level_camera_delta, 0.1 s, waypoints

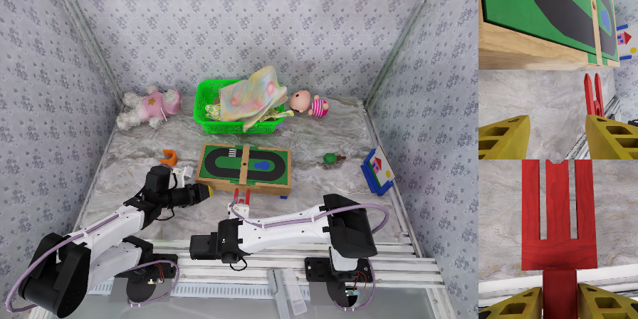R -11 784 254, 6 86 50, 99 -1 -10, 22. L -111 778 385, 81 47 34, 55 -82 -16, 40. Camera 869, -1 83 56, 100 1 0

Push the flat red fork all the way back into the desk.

R500497511499500501478 L500501499500500500499
